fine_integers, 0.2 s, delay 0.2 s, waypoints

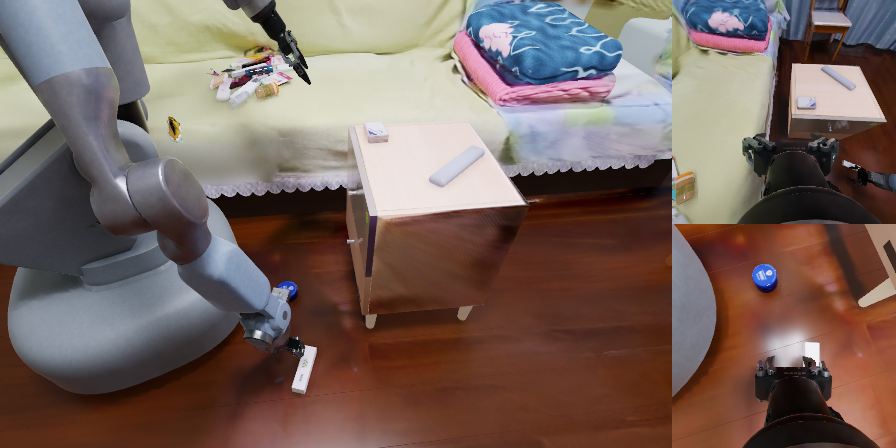R 204 -352 -396, 13 16 -98, 80 -60 0, 65. L 471 38 178, 50 -17 -85, -33 -95 0, 102. Camera 116 -845 543, 32 66 -68, 90 -44 -1
20411,-35182,-39614,-27210,-13507,-2851,6482,47109,3765,17752,28940,-4835,8275,10218

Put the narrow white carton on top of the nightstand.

20978,-36394,-37290,-27224,-13363,-2951,6508,47102,3755,17752,29049,-4917,8051,10292
